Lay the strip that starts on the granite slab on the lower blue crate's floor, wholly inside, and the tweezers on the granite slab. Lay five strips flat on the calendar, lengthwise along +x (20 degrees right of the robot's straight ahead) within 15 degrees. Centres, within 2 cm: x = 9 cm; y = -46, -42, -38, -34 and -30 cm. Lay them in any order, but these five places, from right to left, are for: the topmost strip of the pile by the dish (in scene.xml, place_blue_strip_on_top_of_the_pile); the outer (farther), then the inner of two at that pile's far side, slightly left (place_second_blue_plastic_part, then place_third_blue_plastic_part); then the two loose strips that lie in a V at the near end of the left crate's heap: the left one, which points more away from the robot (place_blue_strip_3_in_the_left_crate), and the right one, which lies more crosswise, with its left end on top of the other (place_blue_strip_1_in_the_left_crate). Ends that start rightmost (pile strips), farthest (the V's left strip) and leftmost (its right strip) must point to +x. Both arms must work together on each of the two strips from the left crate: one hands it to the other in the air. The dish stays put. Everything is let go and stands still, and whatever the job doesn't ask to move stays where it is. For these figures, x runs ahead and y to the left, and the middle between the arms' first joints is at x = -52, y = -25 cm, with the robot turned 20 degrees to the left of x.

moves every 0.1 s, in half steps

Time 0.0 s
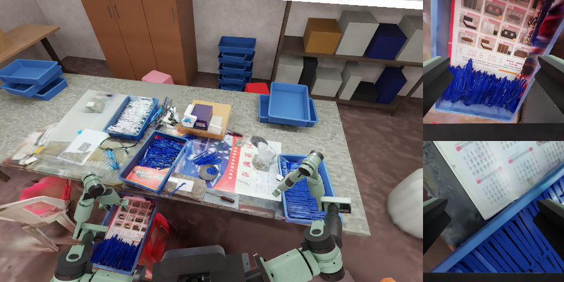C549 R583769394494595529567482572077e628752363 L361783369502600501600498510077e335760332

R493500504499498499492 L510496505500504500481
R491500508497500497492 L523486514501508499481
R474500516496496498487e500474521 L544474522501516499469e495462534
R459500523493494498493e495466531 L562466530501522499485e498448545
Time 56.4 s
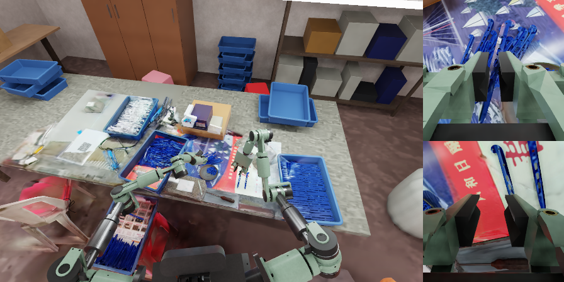C549 R529780426484599502582514444025e563749373 L479780454537575556577509437009e383729365

R435482491509534513500 L534484400514502509491
R435482491509534513500 L534484400511504509491
R444484491508530512500 L532484401511504509491
R449486492507526510500 L535484399512502508491
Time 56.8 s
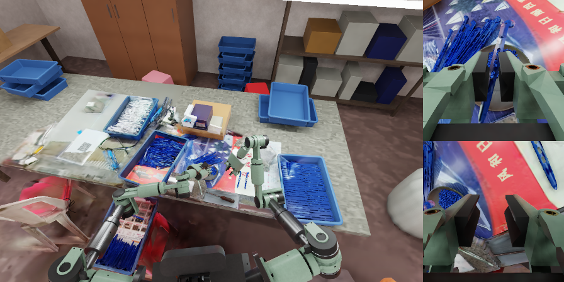C549 R515776424476596515560527425026e553753367 L486776430532571563575521438009e385733363

R465492494504518507500 L539488411509502508491e540522488
R479496495503510503500 L541490426508502506491
R490498498 L549496459505502503491
L553500490505502503491
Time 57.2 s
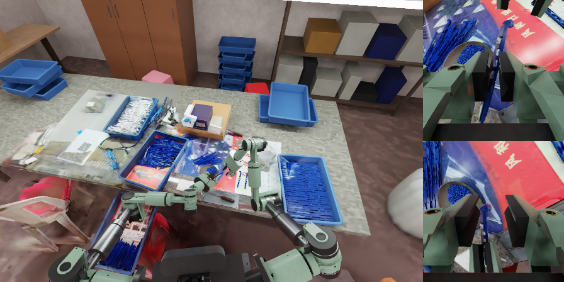C549 R511775423475595518554529421026e549754364 L495776417530569566573528438009e395736361

Re514500506 L549504510
Re515500508 L547506522
L533504519
L519502512e514478506
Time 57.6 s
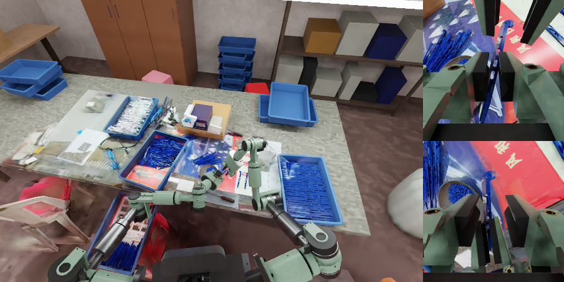C549 R510774423475595519554530421026e550755364 L503777421530568567573528438009e402734360

L510502505e504480507
hold
hold
hold
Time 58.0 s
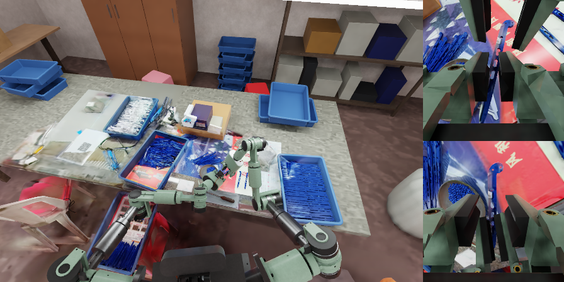C549 R510774423474595518554530421026e551755364 L505777420530568567573528438009e403732361

hold
R500506503
R503512506500496500500
R501520507
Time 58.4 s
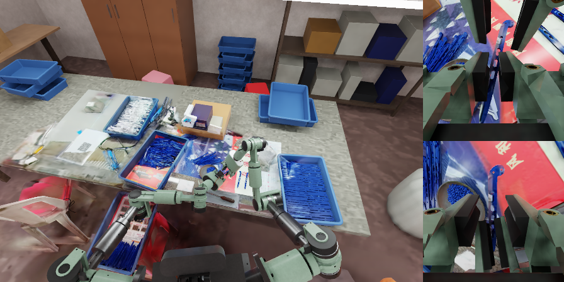C549 R510776424474595518555530422026e551755364 L505777420530568567573528438009e403732361

R500524508503498500500
R500520506
R500516503
R499508501500500500474
